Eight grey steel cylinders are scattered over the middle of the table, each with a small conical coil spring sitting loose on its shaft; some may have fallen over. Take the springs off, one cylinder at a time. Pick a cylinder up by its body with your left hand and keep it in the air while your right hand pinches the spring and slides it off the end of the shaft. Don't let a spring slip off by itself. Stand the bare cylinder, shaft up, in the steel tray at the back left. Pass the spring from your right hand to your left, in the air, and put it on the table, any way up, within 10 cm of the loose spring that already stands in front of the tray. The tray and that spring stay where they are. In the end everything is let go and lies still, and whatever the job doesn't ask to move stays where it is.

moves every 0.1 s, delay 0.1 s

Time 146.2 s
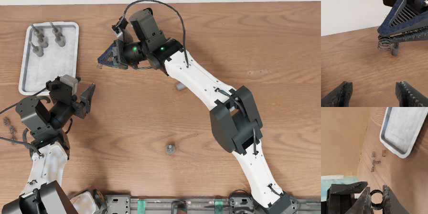C571 R449679349408539496537589525015 L442682334543527586590499456042

L504501507
L500503499
L501503498
L501503498
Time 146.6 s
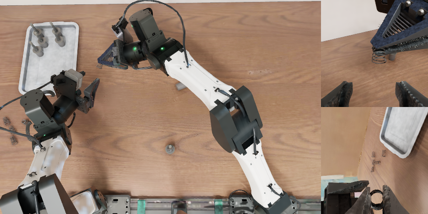C571 R449679349408539496537589525015 L444681337545526586589500454042

L501503498
L502503498
L502503498
L502503498
L501503498
L501503497
L501504497
L501504497
L508503507
L515503517497500499500
L517501523
L514499523498498499500
L506500515
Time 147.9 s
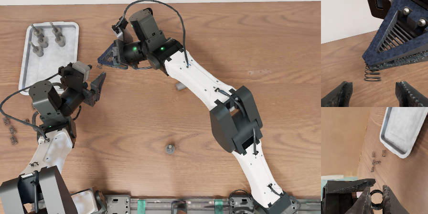C571 R449679349408539496537589525015 L449680343547527584588500452042

L501503506
L498504500
L499503499
L500503498
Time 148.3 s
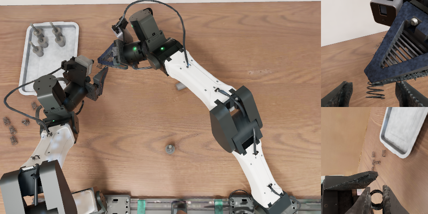C571 R449679349408539496537589525015 L450679347545527585589500454042

L501503498
L501504498
L501504498
L501504498
L501504497
L501503497
L501503497
L501503498
L501502498499500500483
R500499500 L500501499500500500483
